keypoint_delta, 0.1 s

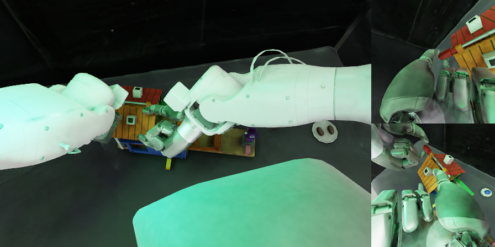R -99 600 274, -89 27 37, 20 -50 84, 49, tips -52 -65 201, -49 -125 201, -25 -78 97, -5 -81 92, 14 -86 82. L -209 604 342, 10 50 86, -3 87 -50, 23, tips -46 78 195, -45 109 194, -27 76 99, -5 78 94, 13 84 84. Camera 799, 0 91 42, 100 0 0

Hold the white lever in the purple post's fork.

R504499501501506495499497500t500500500i500501500m500500500 L500500500499504498500497502t500500500i500500500l500500500
